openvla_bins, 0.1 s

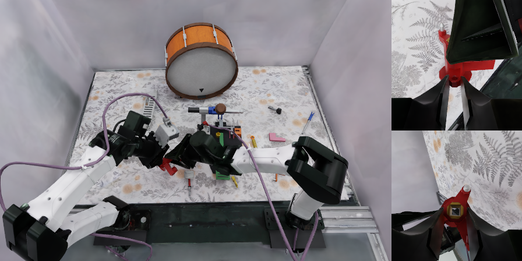R -89 97 805, -73 -8 68, 52 58 63, 28. L -129 103 776, 49 21 84, 57 66 -49, 16. Camera 853, -2 -51 -86

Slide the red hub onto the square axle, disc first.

128 128 128 128 128 128 0 128 128 128 128 128 128 84
